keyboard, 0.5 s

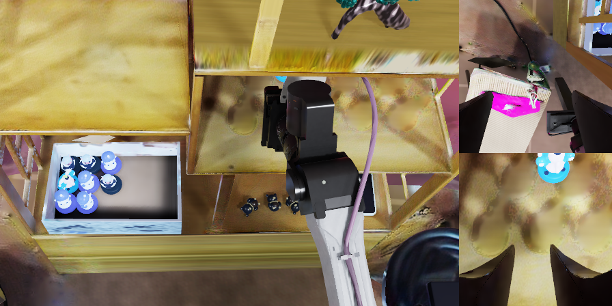R 163 819 469, -6 54 84, 100 0 7, 39. L -410 858 376, 2 89 45, 100 -3 1, 87. Camera 1166, 8 90 44, 100 -9 0

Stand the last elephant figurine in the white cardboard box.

R> d18 f8 w36 k2 q3 x1
